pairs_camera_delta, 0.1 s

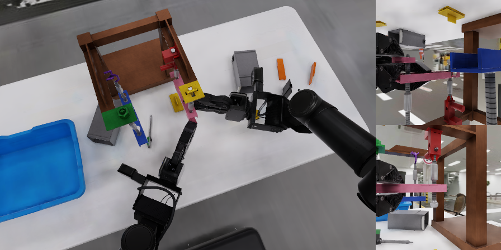R 2 -70 741, -99 -16 5, -1 34 94, 14. L 10 6 748, 38 -86 33, -1 -35 -93, 10. Camera 817, 0 -35 -94

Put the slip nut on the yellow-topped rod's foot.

R: grip=-14 | L: position x=+1 y=+1 z=+0 rotation rx=+0.0 ry=+0.2 rz=+0.4 grip=+10
